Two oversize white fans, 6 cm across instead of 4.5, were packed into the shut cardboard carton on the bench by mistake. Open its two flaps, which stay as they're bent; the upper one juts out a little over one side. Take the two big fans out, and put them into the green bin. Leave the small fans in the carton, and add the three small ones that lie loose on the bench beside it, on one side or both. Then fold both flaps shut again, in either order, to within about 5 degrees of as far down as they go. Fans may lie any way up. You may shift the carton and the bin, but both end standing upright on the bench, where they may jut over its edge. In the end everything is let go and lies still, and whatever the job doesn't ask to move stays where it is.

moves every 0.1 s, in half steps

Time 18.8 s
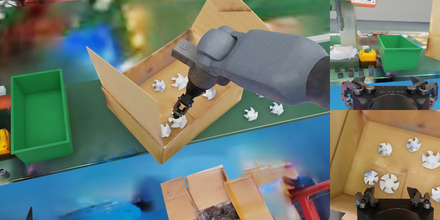C558 R528691367482598511553500585075e577565294 L419694295492533594599497510103e448665135

R506524500e467494511
R505506504
R503498505
hold
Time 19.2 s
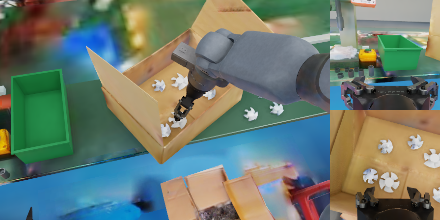C558 R528693367484598510552500585075e573565296 L419694295492533594599497510103e448665135

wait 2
R497522503501498503500
R494546505503496505500
R494564500503496503494
R492564504503496503494e477530520
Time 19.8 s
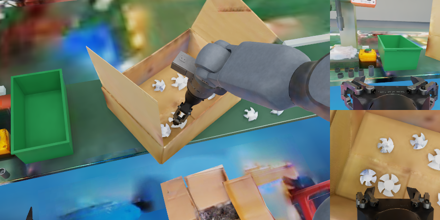C558 R527702367481597511550500587073e573569298 L419694295492533594599497510103e448665135

R493552502e471524518
R499542502
R501522504500500500460
R499508502500500500460
